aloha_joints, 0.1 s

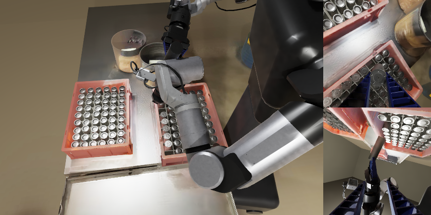R joints -14 -67 22 -87 -142 68 -32, 318 -185 277, 14 91 -40, -95 1 -31, 44. L joints -47 29 -42 -114 46 85 39, 353 -36 226, 26 -42 -87, -36 -88 32, 30. Camera 296 468 860, 6 -57 -82, -99 -10 0
[-0.812, 0.512, -0.730, -1.989, 0.799, 1.484, 0.683, 0.29, -0.245, -1.167, 0.391, -1.527, -2.476, 1.179, -0.558, 0.43]

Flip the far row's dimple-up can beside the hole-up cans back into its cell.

[-0.885, 0.458, -0.839, -1.966, 0.698, 1.547, 0.684, 0.00, -0.245, -1.168, 0.391, -1.527, -2.476, 1.179, -0.558, 0.44]
